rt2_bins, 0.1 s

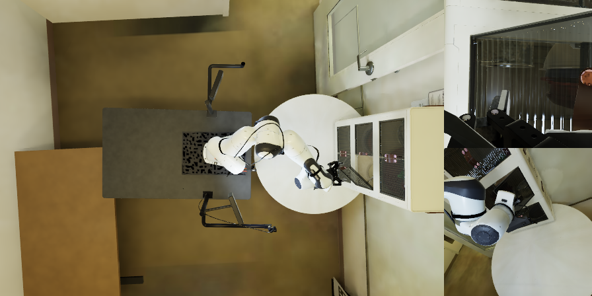R 725 -97 398, 93 17 -34, -18 98 -1, 89. Camera -9 73 2016, -1 -2 -100, 100 1 -1

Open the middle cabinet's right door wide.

0 124 119 128 128 128 129 0
